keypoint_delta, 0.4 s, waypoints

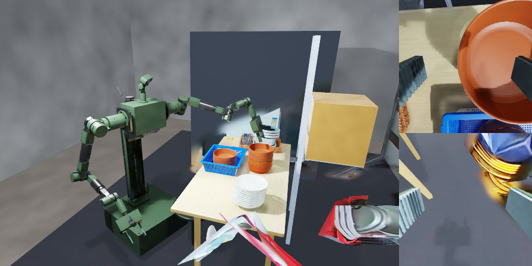R -368 1124 1254, 54 68 -49, -69 3 -72, 86. L 444 676 1743, 37 92 -16, -38 0 -92, 86. Base. Head 36 34. Camera 888, 0 34 94, 100 0 0

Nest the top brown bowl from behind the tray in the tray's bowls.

R500500500500501500500500500 L513505506 B500500500
